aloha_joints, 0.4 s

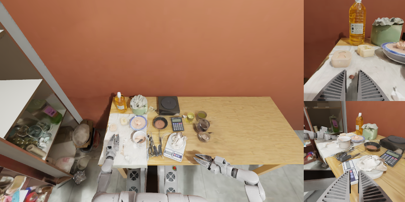R joints -149 -43 58 -119 42 -8 68, 312 -321 176, 51 72 -47, 82 -57 0, 19. L joints 114 16 -8 -113 -19 12 1, 547 342 14, 95 3 -30, 3 -100 0, 29. Camera -44 -5 1241, 64 2 -77, 2 -100 0
[1.996, 0.288, -0.141, -1.973, -0.330, 0.204, 0.020, 0.24, -2.605, -0.751, 1.013, -2.084, 0.725, -0.135, 1.188, 0.16]

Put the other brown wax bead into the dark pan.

[1.992, 0.291, -0.143, -1.972, -0.334, 0.213, 0.020, 0.20, -2.605, -0.751, 1.013, -2.084, 0.725, -0.135, 1.188, 0.17]
